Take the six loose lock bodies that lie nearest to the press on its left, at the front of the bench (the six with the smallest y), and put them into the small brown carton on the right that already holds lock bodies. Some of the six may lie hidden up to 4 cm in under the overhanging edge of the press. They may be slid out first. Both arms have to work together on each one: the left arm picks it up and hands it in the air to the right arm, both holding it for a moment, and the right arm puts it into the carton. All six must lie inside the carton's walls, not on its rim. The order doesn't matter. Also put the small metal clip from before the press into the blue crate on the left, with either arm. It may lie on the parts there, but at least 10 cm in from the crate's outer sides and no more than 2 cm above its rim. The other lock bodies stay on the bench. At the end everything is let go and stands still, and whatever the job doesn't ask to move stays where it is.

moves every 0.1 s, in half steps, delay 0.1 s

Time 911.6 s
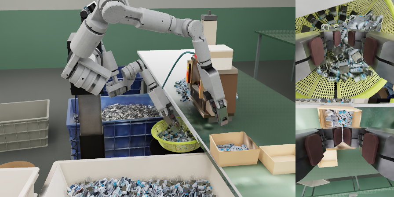C520 R587653578533594513484491598017e474528541 L548713686551581472468488406034e462674775

L503514490504506488500e443534477
L503510494503504492500e457524478
L501508490499504494500
L505508495501504492507
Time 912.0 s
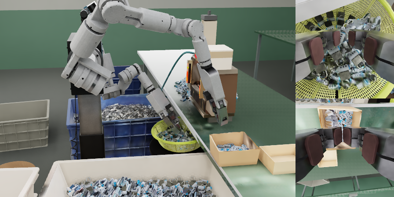C520 R587653578533594513484491598017e474528541 L550714684557577470463492408035e453679772

L506510499503504492500e467518493
L505508497501504492500e463518491
L503508496501502494500
L503506496501502494508
